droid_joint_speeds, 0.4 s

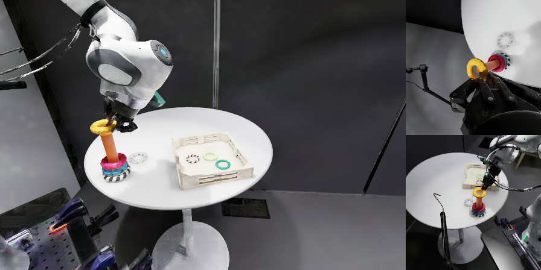R joints 8 -4 -6 -143 47 113 134, 381 168 226, -23 66 -71, 23 -67 -70, 23. Camera 183 -488 530, 60 64 -49, 72 -69 -1

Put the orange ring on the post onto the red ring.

[0.01, 0.13, 0.01, -0.01, 0.07, 0.09, -0.11, 1.00]
